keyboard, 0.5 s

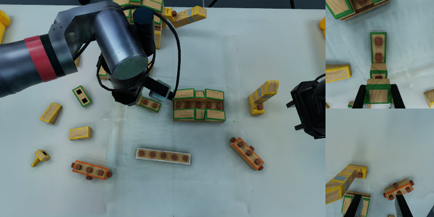R 330 471 125, 0 100 0, 16 0 -99, 47. L -76 539 213, 0 100 0, -36 0 -93, 31. Camera 623, 1 96 29, 100 -1 0

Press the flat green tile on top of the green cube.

L> a3 f10 s1 l1 x31
